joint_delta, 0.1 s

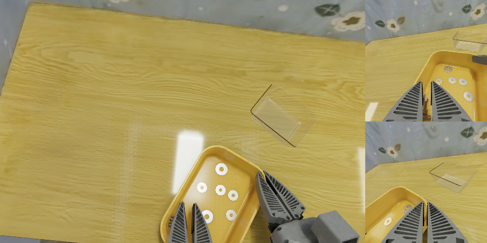R joints -124 2 -5 -157 5 -49 5, 376 -127 59, 81 22 -54, 12 -97 -23, 7. L joints 112 18 46 -158 1 61 44, 319 42 71, 80 -5 -60, -17 -97 -15, 19. Camera 341 87 655, 28 -7 -96, -5 -100 6

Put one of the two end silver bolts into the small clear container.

R500500500500500500500495 L505505490505491498489499
